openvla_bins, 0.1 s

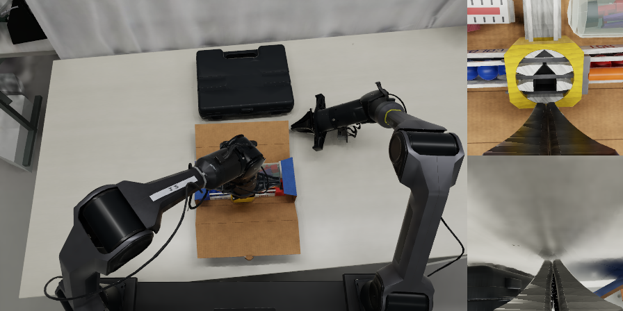R 178 -77 953, -73 18 66, -14 90 -40, 0. L 23 90 824, 2 41 91, 100 -5 0, 0. Camera 868, -2 -39 -92

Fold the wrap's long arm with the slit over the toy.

128 128 128 128 128 128 0 128 128 128 128 128 128 0
